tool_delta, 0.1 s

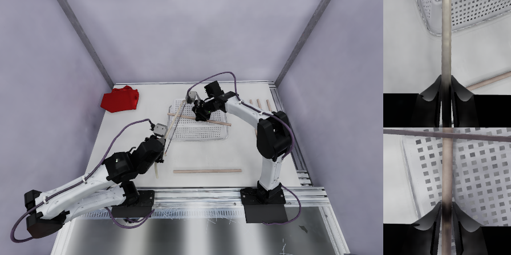R 17 736 497, -69 71 16, 22 -1 98, 14. L -142 673 294, 25 59 77, 95 3 -33, 10. Camera 860, -1 86 51, 100 2 0

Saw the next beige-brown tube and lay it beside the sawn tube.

R500500500500500500486 L503494486498505498490
